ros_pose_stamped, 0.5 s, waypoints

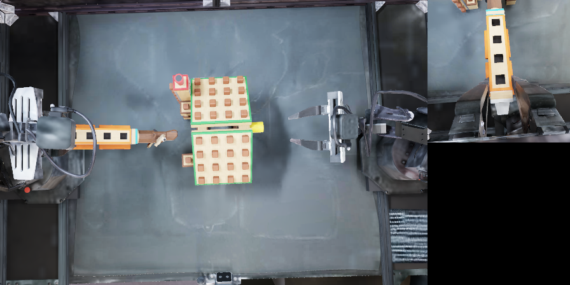R 65 -168 137, 2 88 -48, -99 -3 -11, 43. L 53 299 251, 2 -35 -94, -100 2 -2, 31. Camera -8 15 856, 7 1 -100, -3 -100 -1
right_pose: {position: {x: 0.0651, y: -0.1678, z: 0.1368}, orientation: {x: -0.635, y: 0.579, z: 0.334, w: 0.388}}
right_gripper: {position: 0.0429}
left_pose: {position: {x: 0.0529, y: 0.2990, z: 0.2507}, orientation: {x: 0.688, y: -0.703, z: 0.134, w: 0.119}}
left_gripper: {position: 0.0311}

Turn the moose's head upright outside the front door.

right_pose: {position: {x: 0.0738, y: -0.1560, z: 0.1050}, orientation: {x: -0.614, y: 0.615, z: 0.348, w: 0.352}}
right_gripper: {position: 0.0438}
left_pose: {position: {x: 0.0620, y: 0.2817, z: 0.2103}, orientation: {x: 0.698, y: -0.692, z: 0.130, w: 0.129}}
left_gripper: {position: 0.0000}
